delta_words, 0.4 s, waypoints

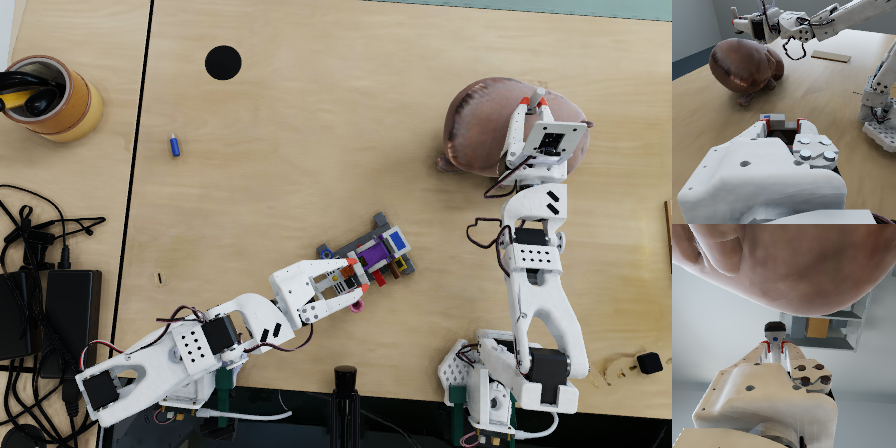R 218 513 196, 8 3 100, -99 7 8, 10. L 20 540 2, 86 33 40, 42 1 -91, 25. Camera 669, 0 99 12, 100 0 0

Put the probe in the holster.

R close 10 L left 19 up 19 near 7 tipnear 1 tipleft 3 close 1
